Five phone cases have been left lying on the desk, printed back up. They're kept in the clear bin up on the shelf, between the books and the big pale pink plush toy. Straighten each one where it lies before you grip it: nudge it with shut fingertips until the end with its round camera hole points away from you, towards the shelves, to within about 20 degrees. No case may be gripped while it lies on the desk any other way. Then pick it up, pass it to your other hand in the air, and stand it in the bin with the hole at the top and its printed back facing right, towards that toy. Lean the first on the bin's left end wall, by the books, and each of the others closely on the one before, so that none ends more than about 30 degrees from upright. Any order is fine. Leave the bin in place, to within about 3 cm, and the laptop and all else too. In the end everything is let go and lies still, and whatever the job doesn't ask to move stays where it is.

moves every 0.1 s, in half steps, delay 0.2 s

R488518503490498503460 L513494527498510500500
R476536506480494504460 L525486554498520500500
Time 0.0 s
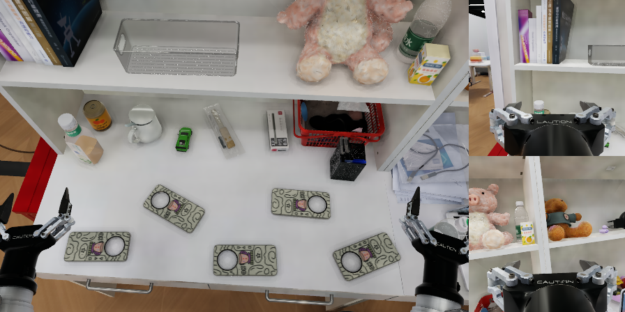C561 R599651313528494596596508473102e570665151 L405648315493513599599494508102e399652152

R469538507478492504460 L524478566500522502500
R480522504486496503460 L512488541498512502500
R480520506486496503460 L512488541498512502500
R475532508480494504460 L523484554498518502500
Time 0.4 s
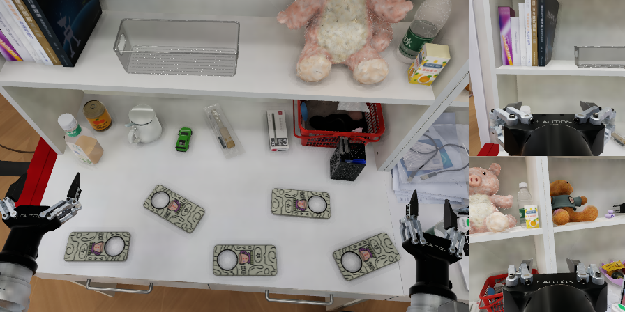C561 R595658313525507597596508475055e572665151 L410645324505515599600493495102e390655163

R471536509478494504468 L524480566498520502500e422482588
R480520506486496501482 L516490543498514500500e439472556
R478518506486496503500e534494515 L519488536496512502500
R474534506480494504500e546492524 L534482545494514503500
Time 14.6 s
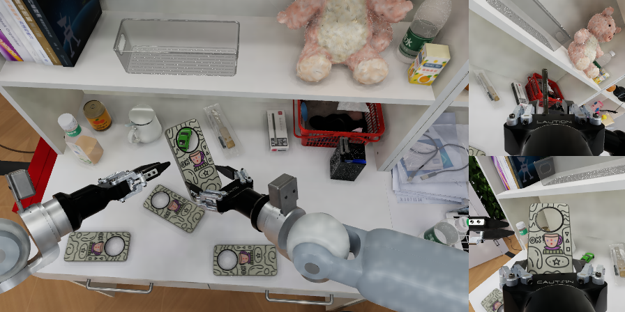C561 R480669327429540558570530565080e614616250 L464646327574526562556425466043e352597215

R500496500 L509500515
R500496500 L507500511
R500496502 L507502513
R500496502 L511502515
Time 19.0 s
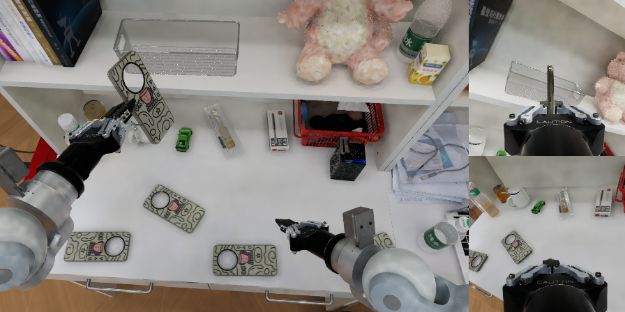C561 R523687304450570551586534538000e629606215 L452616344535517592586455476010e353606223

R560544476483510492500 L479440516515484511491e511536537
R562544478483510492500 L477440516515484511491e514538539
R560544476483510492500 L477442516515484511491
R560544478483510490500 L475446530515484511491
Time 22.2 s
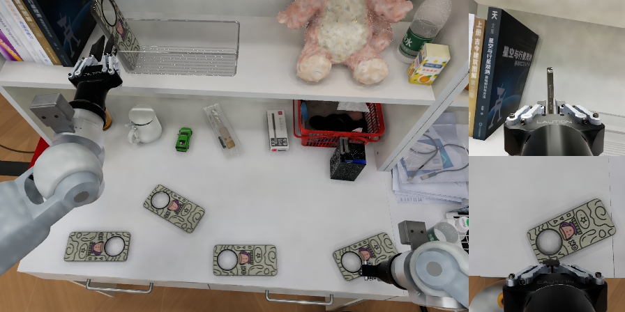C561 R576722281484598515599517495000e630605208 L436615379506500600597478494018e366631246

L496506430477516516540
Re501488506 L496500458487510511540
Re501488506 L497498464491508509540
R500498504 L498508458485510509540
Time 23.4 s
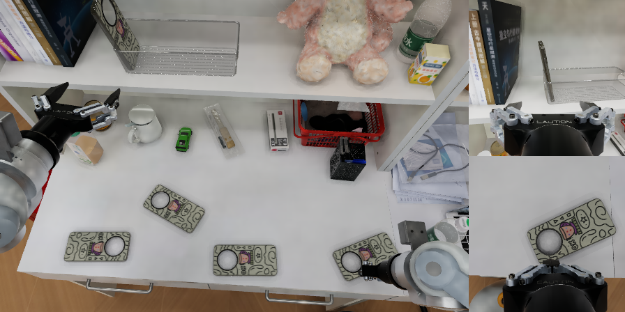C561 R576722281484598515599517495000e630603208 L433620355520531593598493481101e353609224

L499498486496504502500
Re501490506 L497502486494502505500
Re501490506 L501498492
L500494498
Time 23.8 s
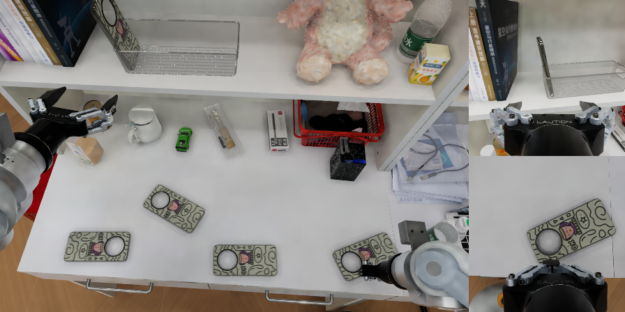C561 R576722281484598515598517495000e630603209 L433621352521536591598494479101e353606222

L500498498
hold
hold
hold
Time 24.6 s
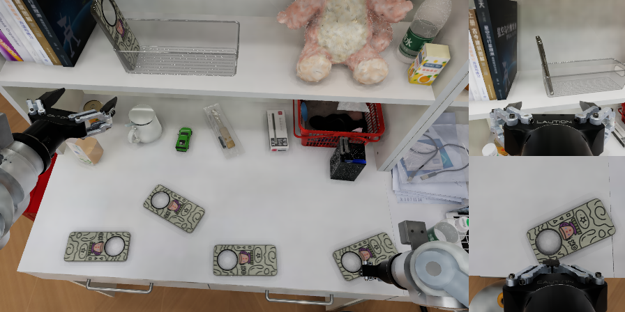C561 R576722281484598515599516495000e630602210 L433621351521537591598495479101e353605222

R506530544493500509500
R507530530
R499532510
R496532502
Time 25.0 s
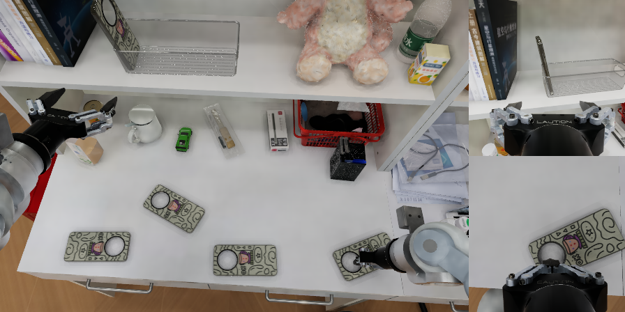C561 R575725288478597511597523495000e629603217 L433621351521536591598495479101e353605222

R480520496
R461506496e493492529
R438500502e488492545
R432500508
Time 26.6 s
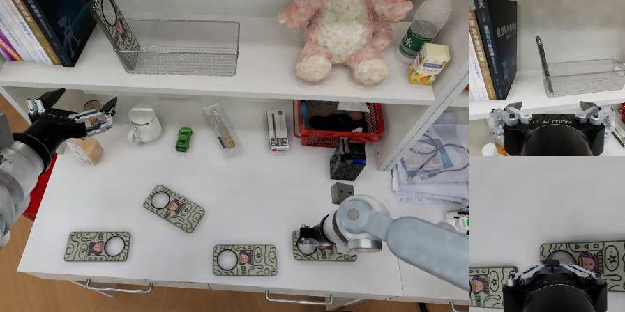C561 R542730303474596511596527495000e616607249 L433621351521536591598495479101e353605222

R487498551502500498500
R500498546501502486500
R507498552498502476500
R505494556499500470500e438486566
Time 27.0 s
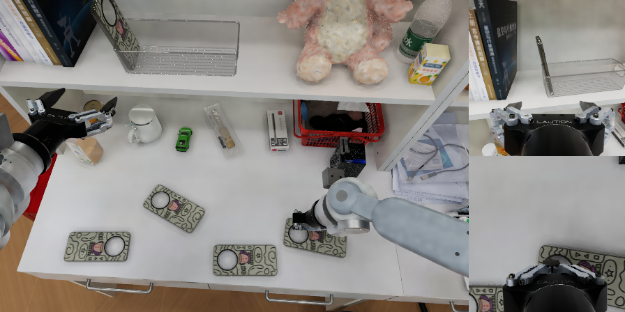C561 R540731312476596511597525495000e610607257 L433621351521536591598495479101e353605222

R515496549501500466500
R520498540501500466500
R523500536501502468500
R536500537503502470500
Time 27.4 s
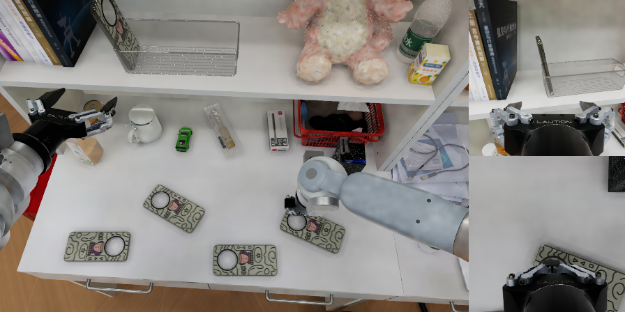C561 R542730322498599510600503494000e599606268 L433621351521536591598495479101e353605222

R546500536503502472500
R563500530504502484500
R570500524506500495500e530508479
R559500511e532508477
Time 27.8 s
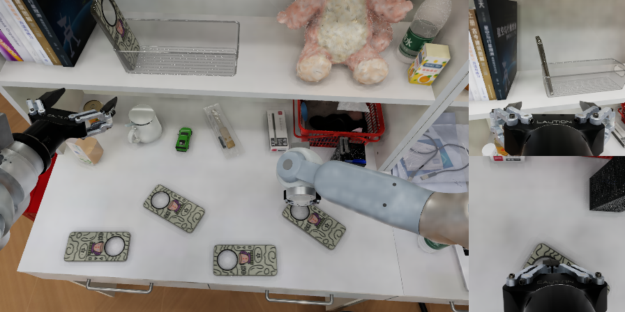C561 R549730328517598511598484493000e590605275 L433621351521536591598495479101e353605222

R552502499500502498500
R558500495
R556498495
R555498485497502490500
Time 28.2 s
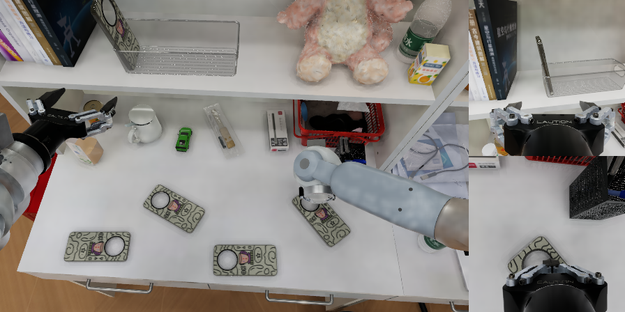C561 R562730331519597514598482493000e595606271 L433621351521536591598495479101e353605222

R558498479497500484500
R548500481497500488500
R546500478495502488500
R554498471493502487500e504484498
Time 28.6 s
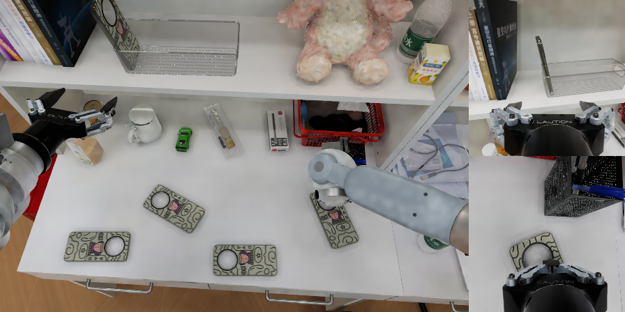C561 R573730328526596512597475492000e599604269 L433621351521536591598495479101e353605222

R555500465493500489500e511482491
R553500465495500490500
R513480485
R476458504
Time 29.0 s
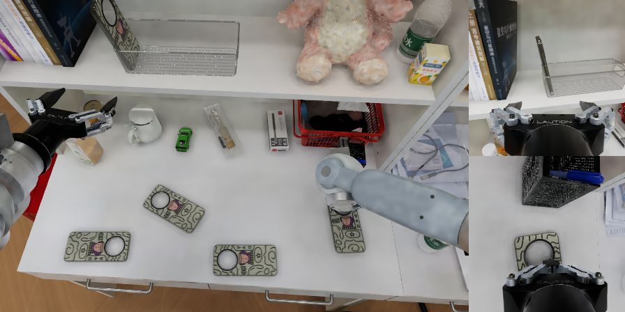C561 R583729323533594508594468492000e600602268 L433621351521536591598495479101e353605222

R469460487507496515540
R482476453517494529540
R506492451510498517540
R494494456505496516540e541482448
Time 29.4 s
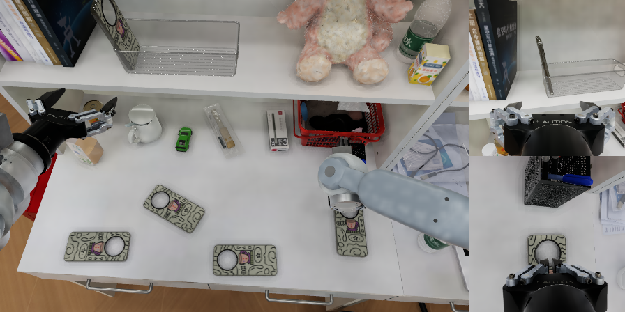C561 R580723321528595512596473492018e604598264 L433621351521536591598495479101e353605222

R489490463510496521540e544480438
R506492453510498519540
R501496468505498510534
R496496474503498508521
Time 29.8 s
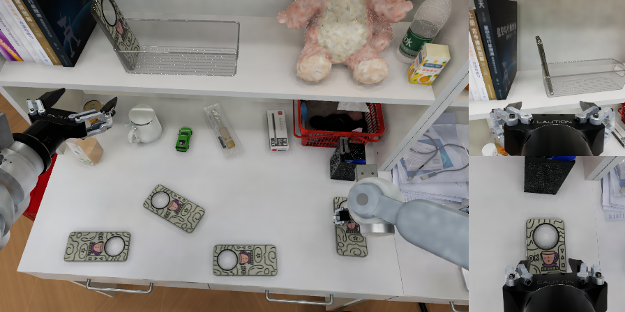C561 R580723313514597519599487492074e616595250 L433621351521536591598495479101e353605222

R494494480505498510509
R502496478505500510500
R500496480505500510500
R498496482505500508500
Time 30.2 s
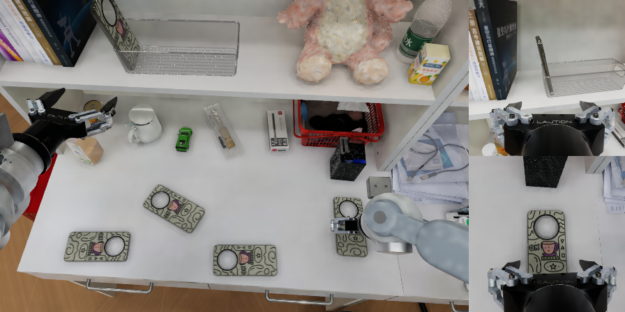C561 R579722308507597523600494493101e621595241 L433621351521536591598495479101e353605222

R498496482503498506500e510490475
R496498482503498508500e510488475
R503498486505500506500
R503500488
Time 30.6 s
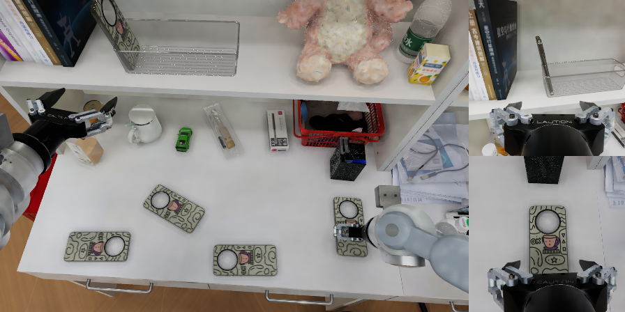C561 R579722305501597526600500494101e624595235 L433621351521536591598495479101e353605222

R497498494
hold
hold
hold
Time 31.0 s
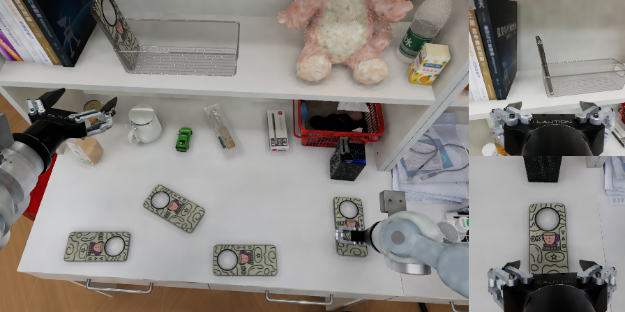C561 R579722304500596527600502494101e625594233 L433621351521536591598495479101e353605222

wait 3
R501526506500498500500
R499554514500496500500
R503558512
R505548510
R503528506498500500467
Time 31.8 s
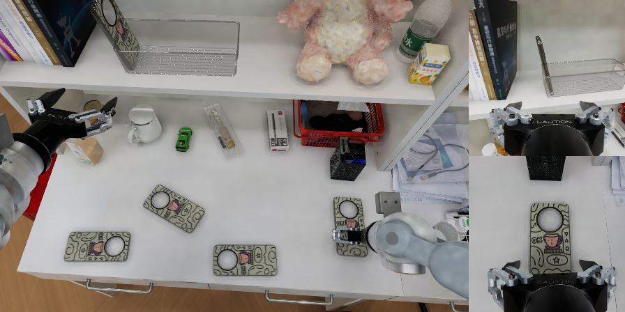C561 R578727306499596528600502495101e623596236 L433621351521536591598495479101e353605222

R502512502498500500467
R502502500500500500476
R498502498500500500490
R498502498500500500490
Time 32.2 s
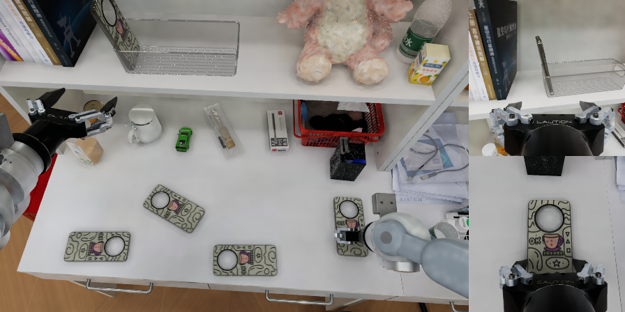C561 R579732307499596527600502495080e622597239 L433621351521536591598495479101e353605222

R500502498500500500490
R496472500
R492442501
R491438507502498502490
R471446511507494505490
R453450510509490507490
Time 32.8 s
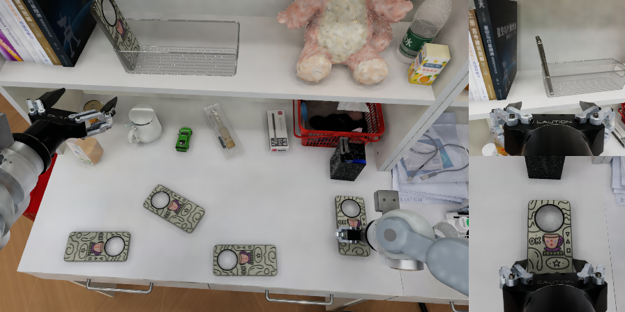C561 R578726306499596526600502495080e623595237 L433621351521536591598495479101e353605222

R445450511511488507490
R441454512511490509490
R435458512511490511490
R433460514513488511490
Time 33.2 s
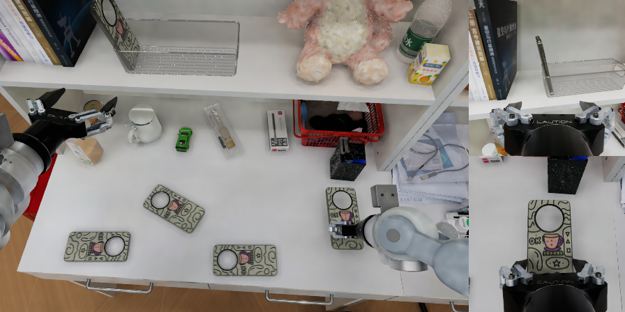C561 R571717308494595531600506501080e624593234 L433621351521536591598495479101e353605222

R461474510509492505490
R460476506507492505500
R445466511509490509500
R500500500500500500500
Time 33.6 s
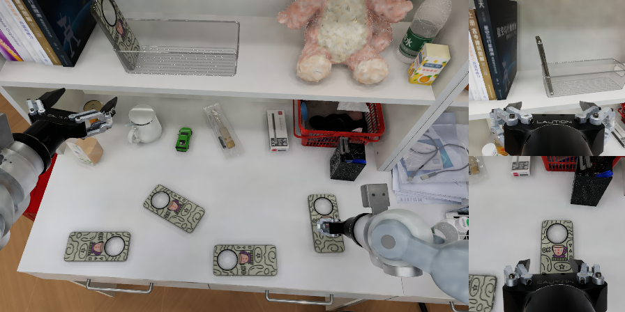C561 R559711310486592537599512509070e624593233 L433621351521536591598495479101e353605222

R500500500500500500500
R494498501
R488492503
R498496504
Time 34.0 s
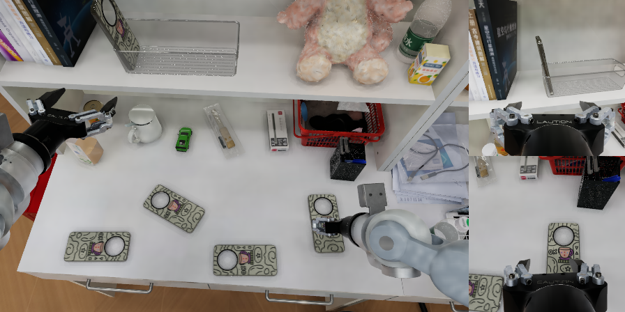C561 R556709310483591538598514511070e624592233 L433621351521536591598495479101e353605222

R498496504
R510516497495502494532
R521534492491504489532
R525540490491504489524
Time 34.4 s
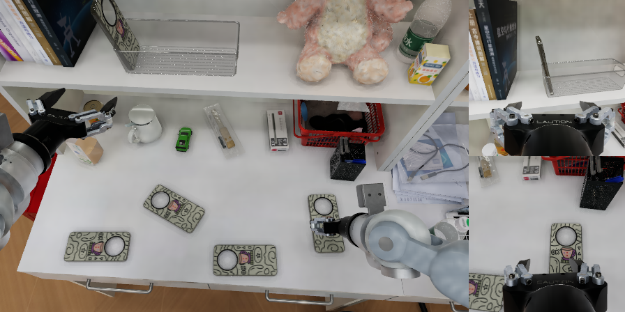C561 R556710310483591538598514511074e624592234 L433621351521536591598495479101e353605222

R515526493493504495507
R514520495495504494500
R514520497495502492500
R513522493493502495500
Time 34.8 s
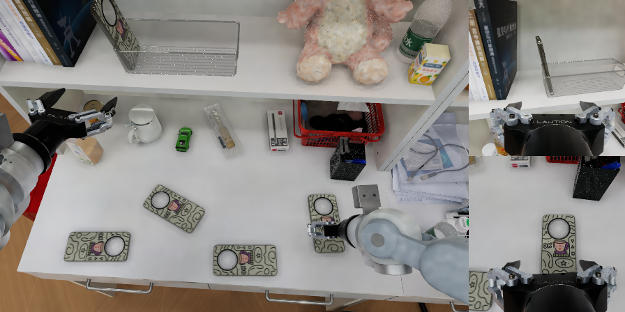C561 R559715309489594533599508508101e622593238 L433621351521536591598495479101e353605222

R512520495496502496500
R512518495495502494500
R510516495495502494500
R510514497
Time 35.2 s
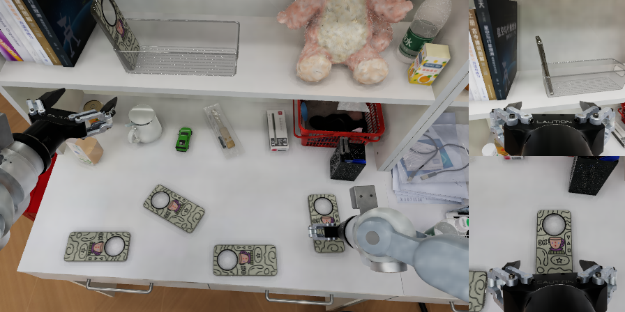C561 R562718307493595530600505507101e621593240 L433621351521536591598495479101e353605222

R512514497498502496500
R508510497
R502506500
R504504500
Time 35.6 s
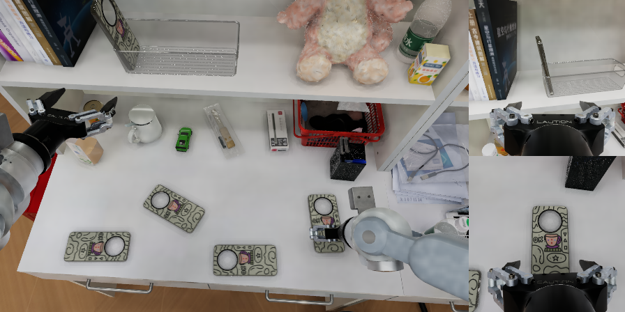C561 R563720307496596529600503506101e620594242 L433621351521536591598495479101e353605222

R504502500
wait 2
R501526508
R501552514
R501556512
R503548510
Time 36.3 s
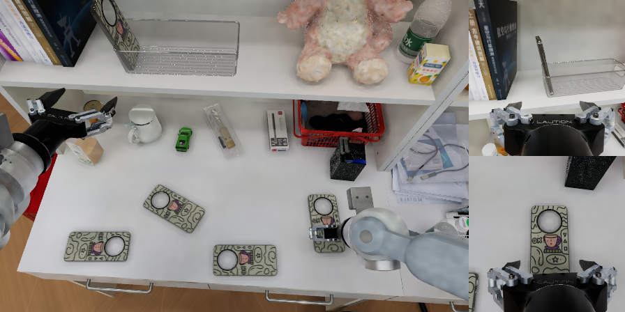C561 R563724308496596529600503505101e619595244 L433621351521536591598495479101e353605222

R501526508498500500467
R500508502498500500467
R498500502500500500476
R496500500500500500490
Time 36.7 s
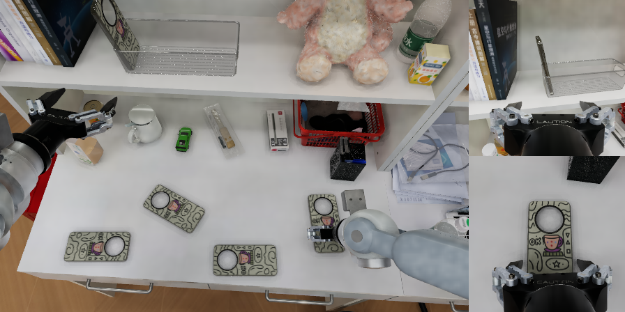C561 R564732309496596528600502505087e617598249 L433621351521536591598495479101e353605222

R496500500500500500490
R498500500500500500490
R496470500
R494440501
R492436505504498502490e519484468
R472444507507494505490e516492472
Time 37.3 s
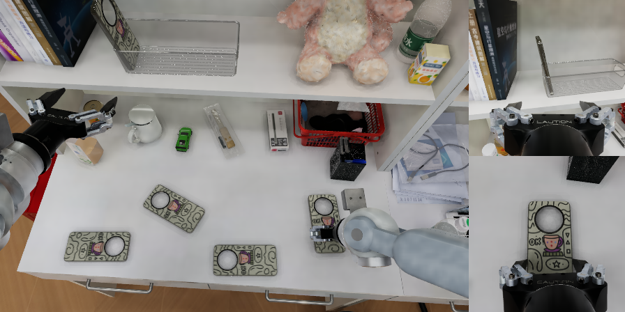C561 R563728309497596527600502505080e617597248 L433621351521536591598495479101e353605222

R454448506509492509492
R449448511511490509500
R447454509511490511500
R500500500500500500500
